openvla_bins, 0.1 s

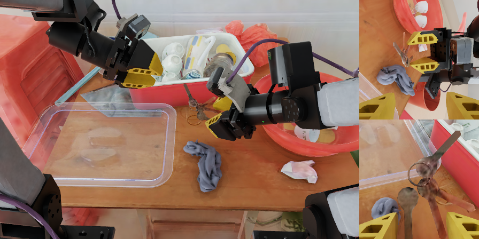R 73 -10 578, -71 8 70, 39 -79 48, 41. L -51 -87 534, 89 38 25, 36 -27 -89, 44. Camera 499, -2 -72 -69

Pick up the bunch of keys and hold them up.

128 128 128 129 126 127 60 128 128 128 128 128 128 120
